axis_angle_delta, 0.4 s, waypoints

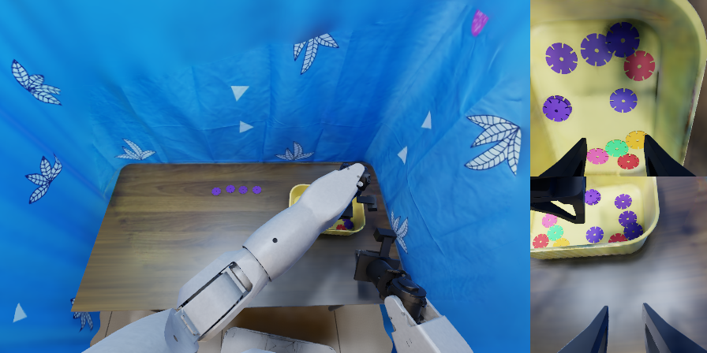R 401 -161 116, 64 16 -75, 9 -99 -14, 27. L 534 -85 81, 1 1 -100, -100 -6 -1, 44. Base. Head 10 58. Camera 147 69 844, 53 9 -84, 18 -98 0

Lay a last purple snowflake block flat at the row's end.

right position: 0.0 0.0 0.0; rotation: -0.95 -0.26 0.18 0.2; gripper: 2.8
left position: -0.1 0.1 -5.2; rotation: 0.56 0.42 0.71 1.1; gripper: 4.5
base: 0.0 0.0 0.0
